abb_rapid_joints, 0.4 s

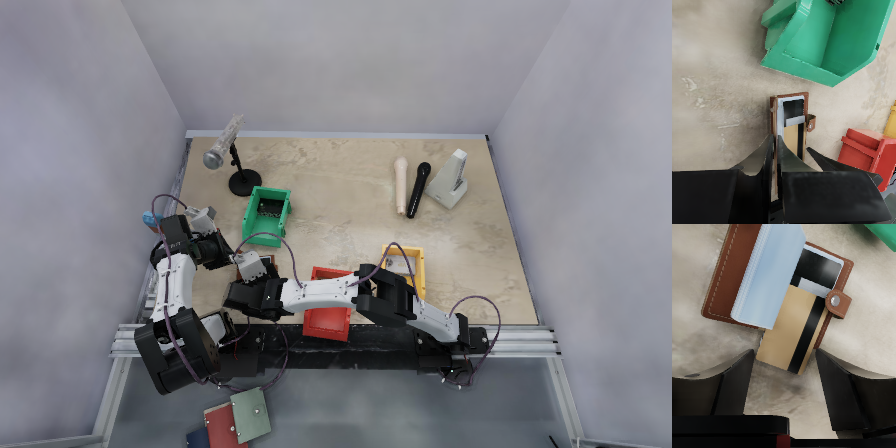R joints 82 134 106 -33 36 43, 136 222 23, 61 32 -73, 50 -87 3, 69. L joints 23 61 33 -38 32 0, 218 300 77, 53 -35 -77, 12 -87 48, 2. Camera -161 20 962, 48 -1 -87, 0 -100 1
T_ROB_R: MoveAbsJ [82.1,134.5,106.0,-32.6,35.6,42.9], vmax, fine, tool0;
T_ROB_R: g_MoveTo 69.0;
T_ROB_L: MoveAbsJ [22.8,60.8,33.5,-37.9,31.7,-0.5], vmax, fine, tool0;
T_ROB_L: g_MoveTo 2.0;

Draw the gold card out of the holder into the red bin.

T_ROB_R: MoveAbsJ [81.7,134.6,106.5,-32.5,35.2,42.6], vmax, fine, tool0;
T_ROB_R: g_MoveTo 69.2;
T_ROB_L: MoveAbsJ [22.4,60.9,33.4,-38.5,31.4,-0.8], vmax, fine, tool0;
T_ROB_L: g_MoveTo 0.0;
